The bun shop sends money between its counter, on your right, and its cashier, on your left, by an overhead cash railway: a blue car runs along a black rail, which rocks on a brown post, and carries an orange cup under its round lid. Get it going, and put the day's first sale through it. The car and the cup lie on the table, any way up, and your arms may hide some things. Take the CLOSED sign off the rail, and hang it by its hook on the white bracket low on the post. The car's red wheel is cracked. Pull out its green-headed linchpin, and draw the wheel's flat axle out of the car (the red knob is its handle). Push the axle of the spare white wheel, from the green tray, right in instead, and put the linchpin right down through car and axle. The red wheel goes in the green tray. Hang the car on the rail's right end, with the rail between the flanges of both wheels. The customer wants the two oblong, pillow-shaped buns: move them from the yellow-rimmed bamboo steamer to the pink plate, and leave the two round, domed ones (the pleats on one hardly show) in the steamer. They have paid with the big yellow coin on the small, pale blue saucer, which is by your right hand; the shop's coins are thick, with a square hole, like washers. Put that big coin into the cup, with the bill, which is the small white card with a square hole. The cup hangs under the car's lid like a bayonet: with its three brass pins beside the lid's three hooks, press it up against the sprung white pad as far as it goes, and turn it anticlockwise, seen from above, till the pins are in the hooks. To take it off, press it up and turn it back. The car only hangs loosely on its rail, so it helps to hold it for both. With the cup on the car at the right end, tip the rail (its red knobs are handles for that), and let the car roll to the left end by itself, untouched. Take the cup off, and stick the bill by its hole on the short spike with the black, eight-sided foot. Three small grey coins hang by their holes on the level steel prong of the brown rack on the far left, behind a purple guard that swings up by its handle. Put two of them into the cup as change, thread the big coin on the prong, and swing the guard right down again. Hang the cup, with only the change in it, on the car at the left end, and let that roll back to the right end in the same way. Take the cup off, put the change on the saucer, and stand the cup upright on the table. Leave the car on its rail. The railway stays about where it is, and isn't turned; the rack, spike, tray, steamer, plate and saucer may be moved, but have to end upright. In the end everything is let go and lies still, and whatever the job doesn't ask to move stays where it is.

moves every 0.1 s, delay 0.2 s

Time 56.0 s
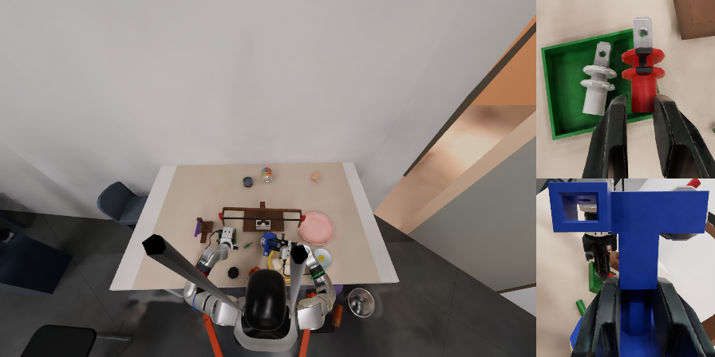C551 R498728339402501518513434574020e563737291 L454759359507575566599501489015e428725291

L498499503
L498500501
hold
hold
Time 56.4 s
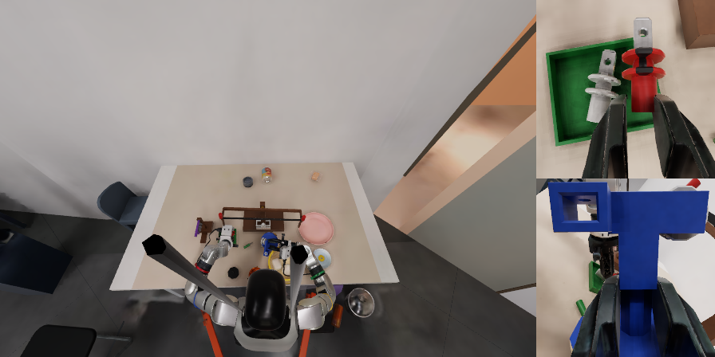C551 R498728339402501518513434574020e563737291 L454758360506576564600500491015e429724293

L499498501
L499498501
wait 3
L499505499
L499510498499500500490
L499513498498500499490
L500512498
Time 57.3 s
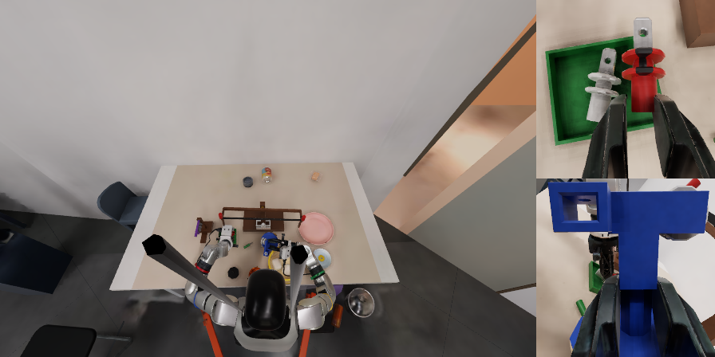C551 R498728339402501518513434574020e563737291 L453759360506577564600500492015e429725293

L499512498
L499511499
L500511499
L500511499
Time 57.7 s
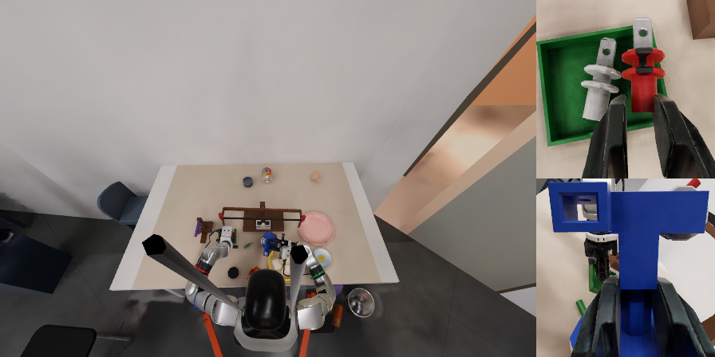C551 R498728339402501518513434574020e563737291 L453762359507578563600498492016e429726292

L500510499
L499507499500500501514
L499505499500500501507
L500503499
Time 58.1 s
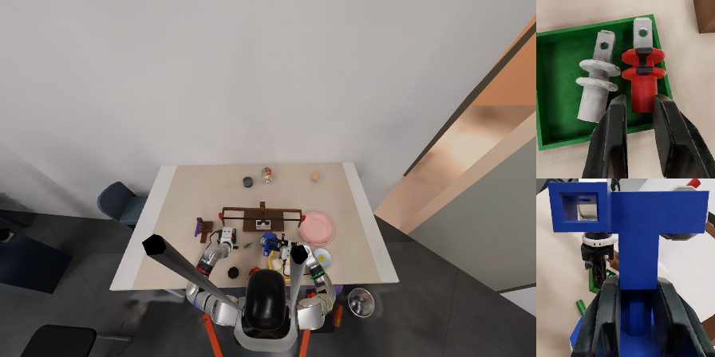C551 R498728339402501518513434574020e563737291 L453765359506578563600499492017e429727292

L501503499
L501503499
L500503499
L500502499
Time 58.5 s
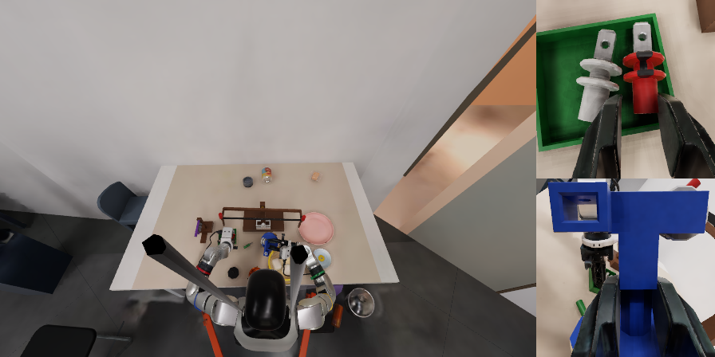C551 R498728339402501518513434574020e563737291 L453765359506577563600499492022e430727292

hold
hold
hold
hold
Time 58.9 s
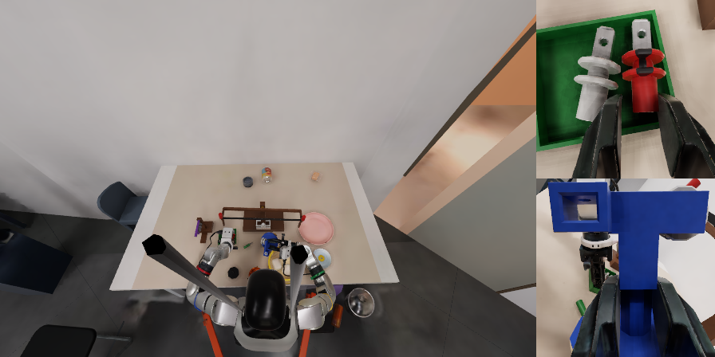C551 R498728339402501518513434574020e563737291 L453766359506578563600499492022e429726291

L498486492
L496472484
L493473483502505498500
L489483488505508498500
L488491494506509498500
L488492499507507500504
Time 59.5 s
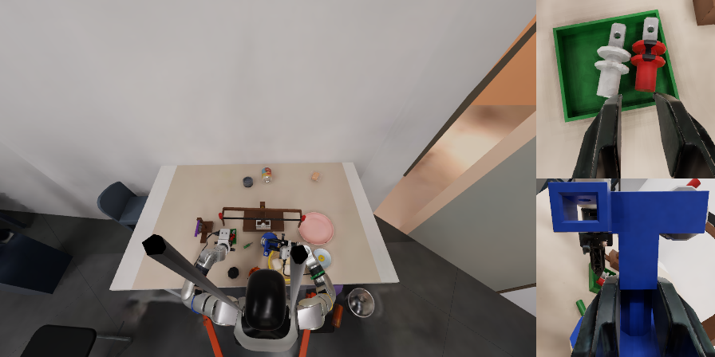C551 R498728339402501518513434574020e563737291 L450760353509577563599498488022e426723287

L490492501507505500500
L490493501506504500500
L491494500505504500500
L491494500504504500500
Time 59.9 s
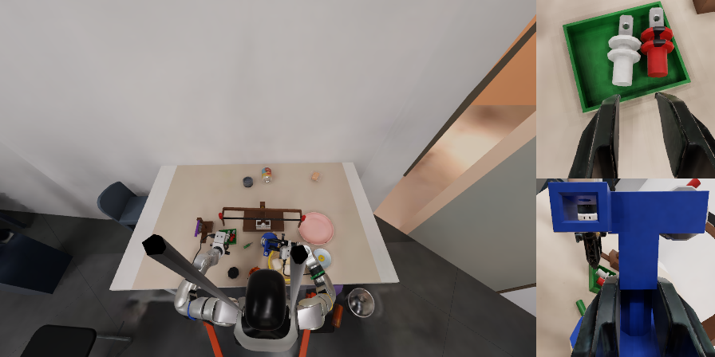C551 R498728339402501518513434574020e563737291 L447759352515573566598498480025e423721281

L490495500504504501500
L491495500504503501500
L493496501
L496496502
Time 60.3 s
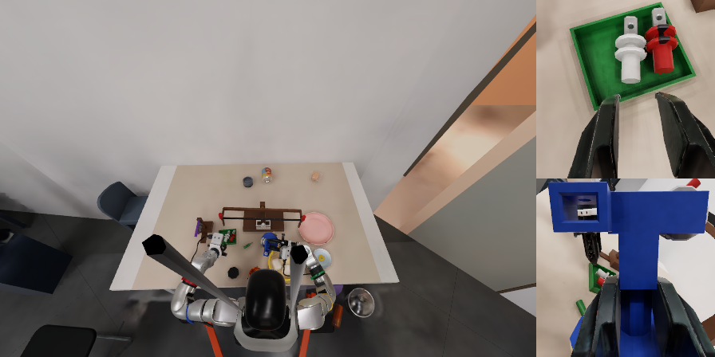C551 R498728339402501518513434574020e563737291 L444759351518571568597499475025e421719278

L497497502
L497497502
L497497502
L497498501
L498499501
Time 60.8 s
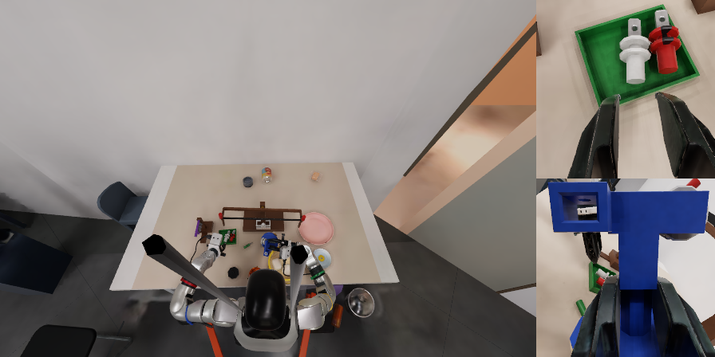C551 R498728339402501518513434574020e563737291 L444758352518570569597499475025e421719278

hold
hold
hold
hold
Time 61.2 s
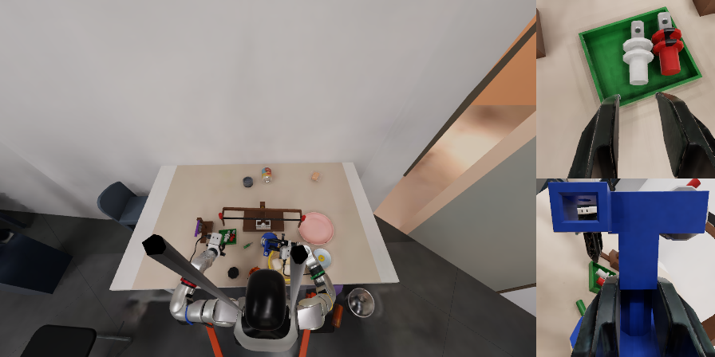C551 R498728339402501518513434574020e563737291 L443758352518570569597500475025e422719278

L501506506
L503511511
L503515513
L502516509
L502514507
L502510506
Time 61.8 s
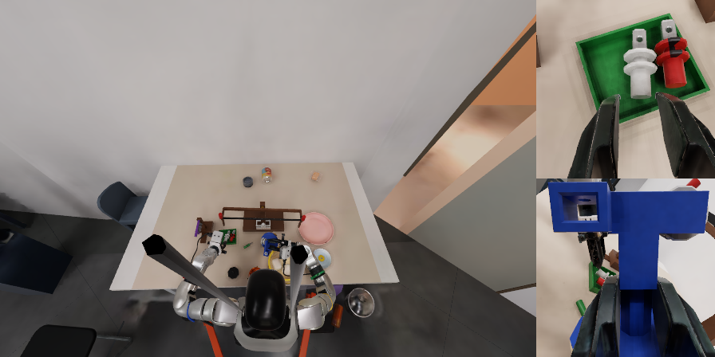C551 R498728339402501518513434574020e563737291 L444761356518569570597500476025e423721281

L503509505
L503508505
L504508505
L503507506
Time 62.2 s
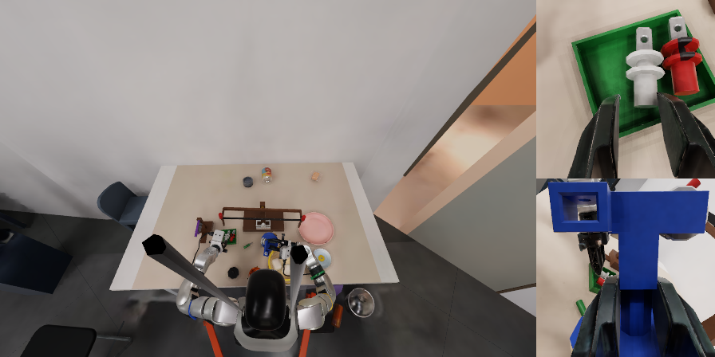C551 R498728339402501518513434574020e563737291 L444764358517570569597500476025e424723283

L502505504
L502503501500500500474
L503502500501500500474
L504501500501500500485
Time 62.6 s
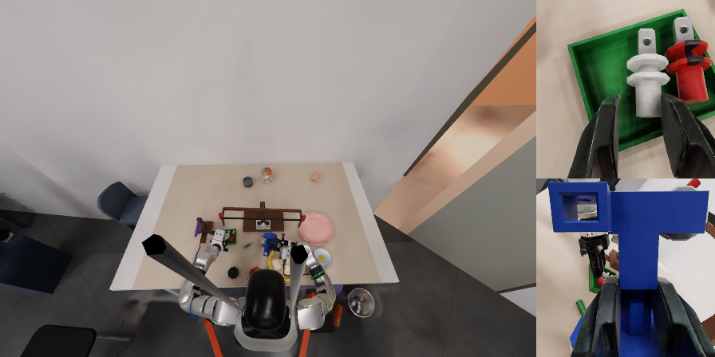C551 R498728339402501518513434574020e563737291 L444765360517570569597500476016e425724285

L503501500500501499485
L503501499500501499485
L502501499
hold
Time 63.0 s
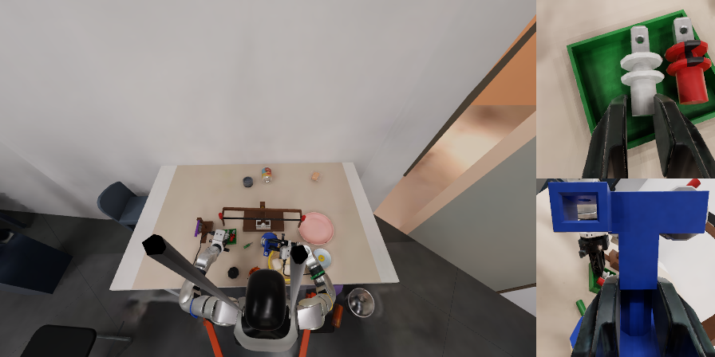C551 R498728339402501518513434574020e563737291 L445766360517570570597500476016e425725285

hold
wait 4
R499497498501498500490 L503486498501502501490
R499494496502496500490 L505471497502503501490
R499494496502496500490 L504471497501503500490
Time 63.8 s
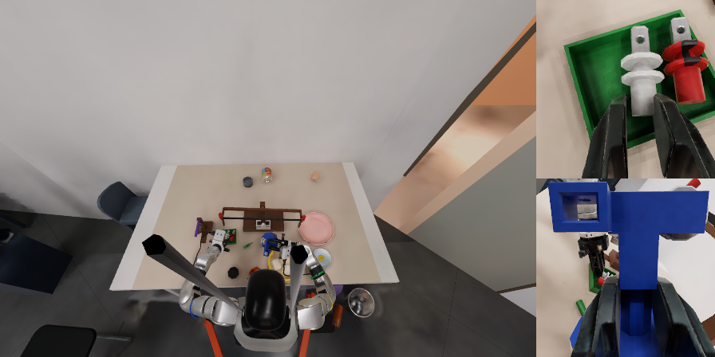C551 R498728339402501518513434574020e563737291 L445765360518569570597500475016e425724284

R500495498 L509477495505508500490
R500497500 L513482493508514502490
R500498501 L517478493513519503490
R500498501 L519478493513520503490
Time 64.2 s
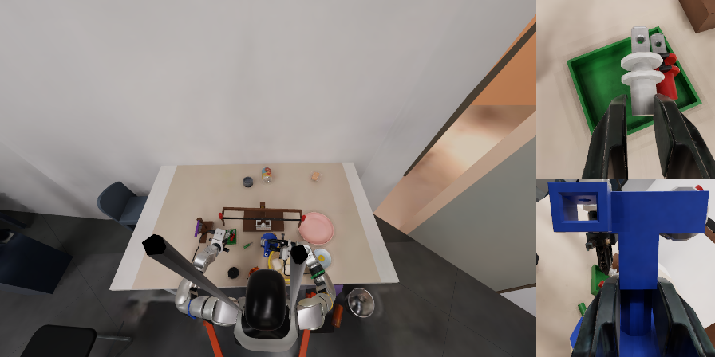C551 R498727338401501515510433573020e563737292 L448758357524567570594502466016e423720282

R500497500 L520477492514521503490
R499497500 L519478492514520503490
L519478491514520503490
L519477491514520504490
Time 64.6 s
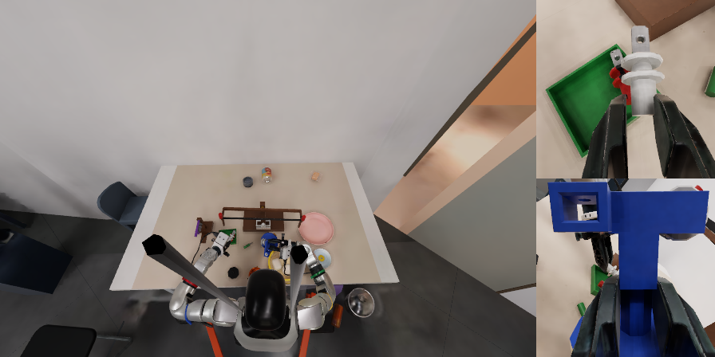C551 R498727338401501515510433573020e563736292 L455752353539559571583511445016e421717277

L518478490514521504490
L518479490513521504490
L518480490513520504490
L517481490513520504490
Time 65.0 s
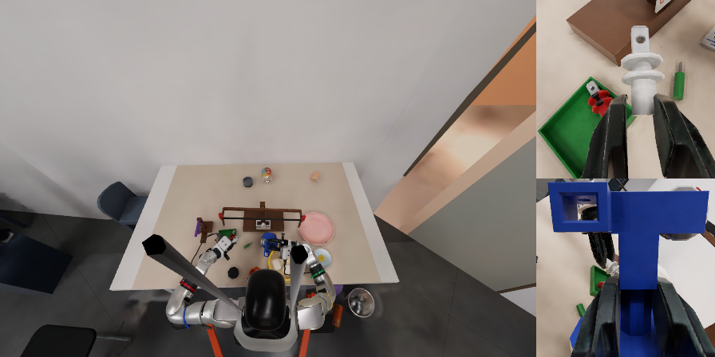C551 R497726338401501514510432573020e563736292 L462746349555550567566522429016e420715274

L518482489513520503490
L517482489513520503490
L516483488512519503490
L516483488512519503490
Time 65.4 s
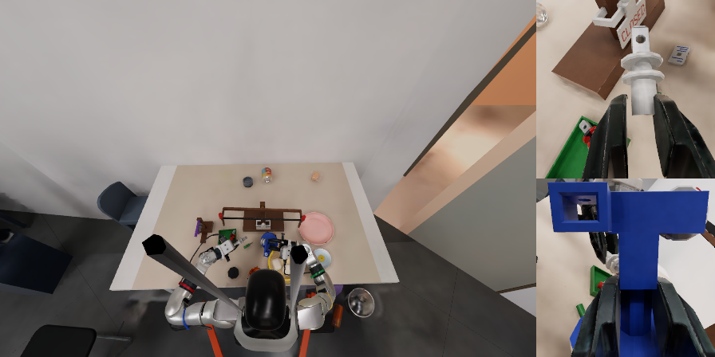C551 R497726338401500514510432573020e563736292 L468740344569543558546536419015e420715274

L517482488513520503490
L517483488512520503490
L517485488511520503490
L516486487511519503490
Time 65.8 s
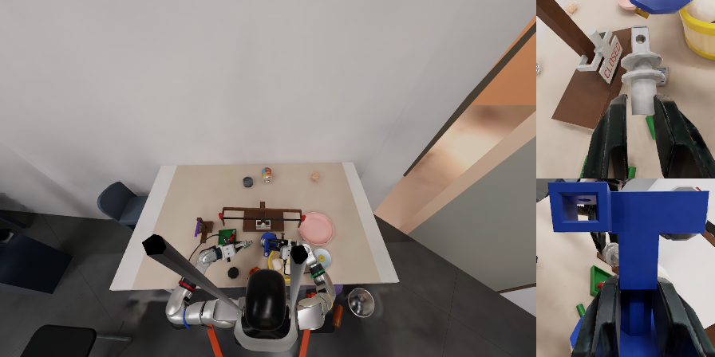C551 R497726338401500514510432573020e563736292 L475734340581538545524550417015e420715275

L509492492507512502490
L508493492506511502490
L509492493506511502490
L510490493506511501490
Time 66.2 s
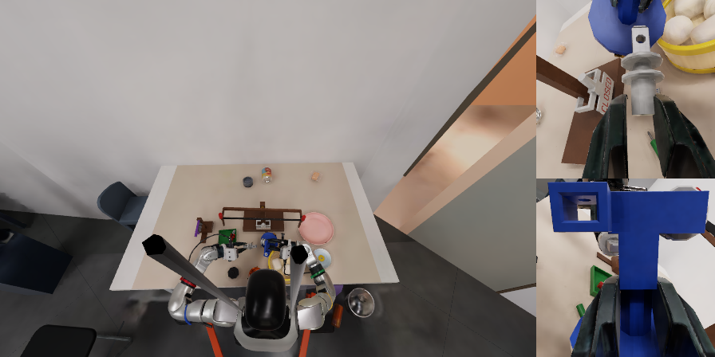C551 R497726338401500514510432573020e563736292 L479730336587536533506559419015e421716278

L505495496503507500490
L504496497503506500490
L504495497503505500490
L505494497503506501490
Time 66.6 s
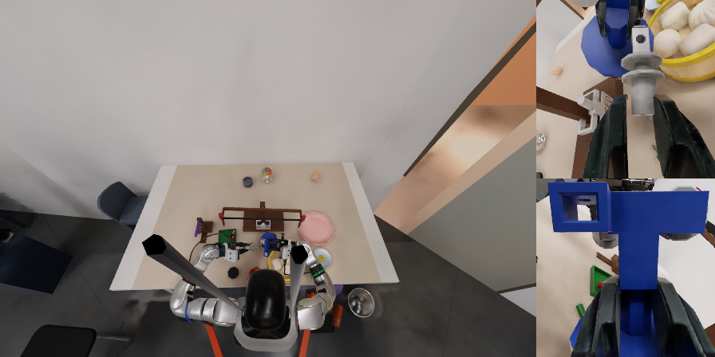C551 R497726338401500514510432573020e563736292 L482728334590536525496564423015e421717281

L505495496503506501490
L506494496504506500490
L505495497503506500490
L503496499502504500490
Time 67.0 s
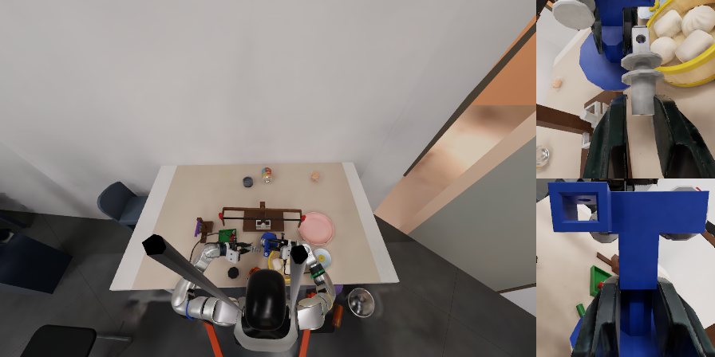C551 R497726338401500514510432573020e563736292 L484726332591536520489567427015e422717282

L500498501
hold
L499498501
L500498501
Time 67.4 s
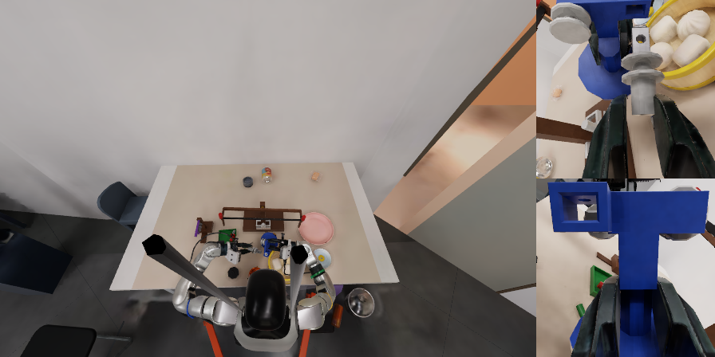C551 R497726338401500514510432573020e563736292 L485726331592537517486569429015e422718284

L500498501
L500498501
L500498501
L500498501
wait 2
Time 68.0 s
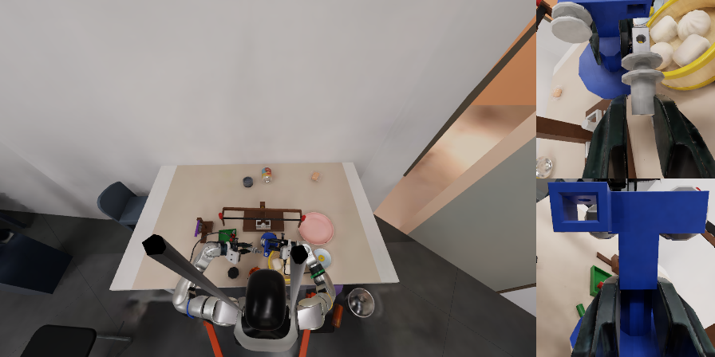C551 R497726338401500514510432573020e563736292 L485725331592536517486569429015e422718284

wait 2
L502500499501498499490
L505499498502497499490
L506499497503498500490
L506499497504498501490
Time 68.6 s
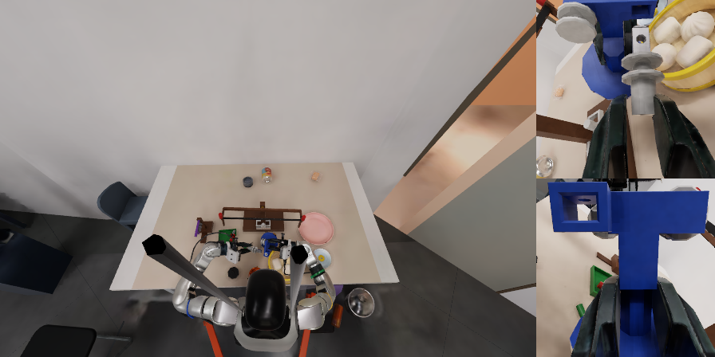C551 R497726338401500514510432573020e563736292 L486725331592534519489569428015e422718283

L506500497503498501490
L505500497502498501490
L504500498
L503501499
